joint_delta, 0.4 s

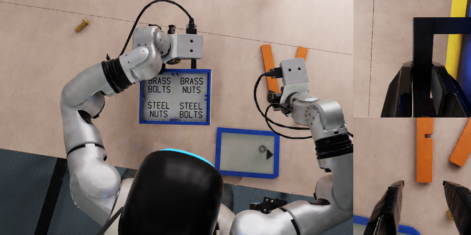R joints -68 -63 49 7 93 66 -14, 336 -160 67, 40 20 -89, 42 -91 -1, 44. L joints -70 46 -49 2 -1 62 -64, 344 98 86, 25 -29 -92, -95 -28 -17, 16. Camera 56 7 920, 17 6 -98, 30 -95 0

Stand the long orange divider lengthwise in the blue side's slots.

R506498495498502497490501 L431383449748506522476484
